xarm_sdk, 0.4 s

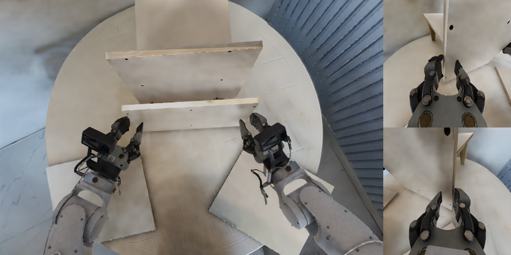R 428 -138 122, 84 50 -22, 50 -86 -9, 27. L 412 145 149, 89 -42 -20, -41 -91 9, 26. Camera 300 -7 896, 14 1 -99, 0 -100 -1
right.set_servo_cartesian([427.7, -137.9, 122.2, -158.1, -76.0, 8.6])
right.set_gripper_position(188)
left.set_servo_cartesian([412.0, 145.0, 148.5, 155.6, -77.1, -0.1])
left.set_gripper_position(185)

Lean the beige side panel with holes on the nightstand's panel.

right.set_servo_cartesian([424.8, -116.3, 122.0, -150.9, -76.8, 3.4])
right.set_gripper_position(155)
left.set_servo_cartesian([411.6, 125.6, 143.7, 150.0, -77.2, 2.5])
left.set_gripper_position(156)
